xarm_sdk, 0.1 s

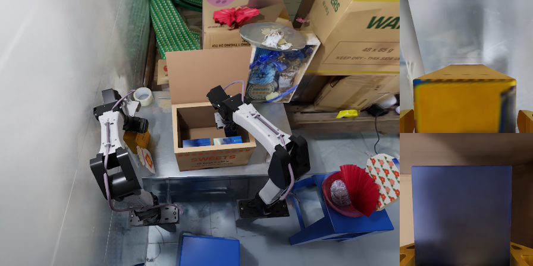R 335 -110 165, 37 -18 -91, 2 -98 20, 50. L 353 300 147, 36 -9 -93, -23 -97 1, 75. Camera -141 39 927, 49 -2 -87, -6 -100 -1
right.set_servo_cartesian([334.9, -110.0, 165.0, 167.6, -21.3, 5.8])
right.set_gripper_position(452)
left.set_servo_cartesian([353.0, 300.0, 147.4, 179.4, -21.8, -12.8])
left.set_gripper_position(681)

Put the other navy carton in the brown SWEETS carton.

right.set_servo_cartesian([333.9, -109.7, 164.2, 167.6, -21.3, 5.8])
right.set_gripper_position(588)
left.set_servo_cartesian([353.0, 300.1, 147.2, 179.4, -21.7, -12.8])
left.set_gripper_position(630)
